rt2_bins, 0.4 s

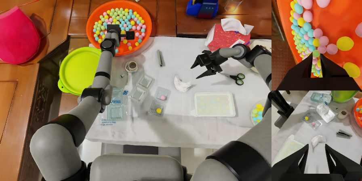R 402 -236 146, -28 61 -74, 91 42 0, 49. L 680 157 28, 68 0 -74, -74 1 -68, 22. Camera 86 -13 907, 28 5 -96, 4 -100 -4

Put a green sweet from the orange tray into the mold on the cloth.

0 128 128 128 128 128 128 112 121 129 142 128 128 128 204
